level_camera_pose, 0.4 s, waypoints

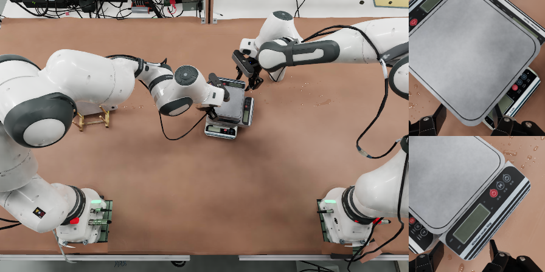R 175 952 619, -27 95 -16, -52 0 85, 65. L 26 943 478, 24 96 15, 51 1 -86, 65. Camera 1036, 0 93 36, 100 0 0
R544738405473595484448500585065 L507736369524596515551501414065

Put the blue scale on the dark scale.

R543739406473595482445500584065 L505739369524596515553500415065
